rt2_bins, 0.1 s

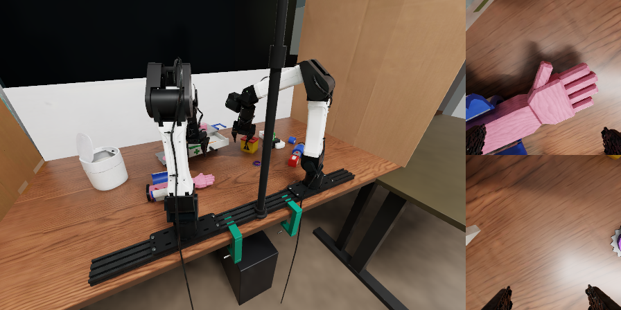R 320 -98 126, 26 2 -97, -52 -84 -16, 46. L 276 133 134, -6 -6 -100, -56 -82 8, 68. Camera -386 284 528, 77 -37 -51, -43 -90 0

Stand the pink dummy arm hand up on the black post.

0 134 139 135 134 116 151 133 123 131 124 133 129 102 72
